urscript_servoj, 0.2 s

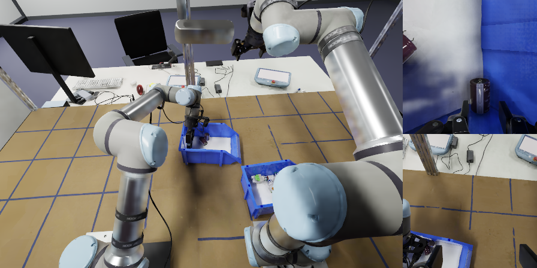R joints 90 -92 73 -101 -90 -6, 579 -243 547, 50 0 -87, 9 -99 5, 88. L joints -111 -134 -63 -109 87 81, 506 26 92, -57 14 -81, -80 13 59, 36. Camera -125 -33 915, 66 -1 -75, -5 -100 -3
servoj([1.5730, -1.6126, 1.2767, -1.7672, -1.5758, -0.0972]) # right
rq_move(0) # right
servoj([-1.9359, -2.3435, -1.0977, -1.8979, 1.5253, 1.4157]) # left
rq_move(150) # left

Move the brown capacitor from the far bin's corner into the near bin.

servoj([-1.9319, -2.3745, -1.0869, -1.9304, 1.5191, 1.4250]) # left
rq_move(149) # left
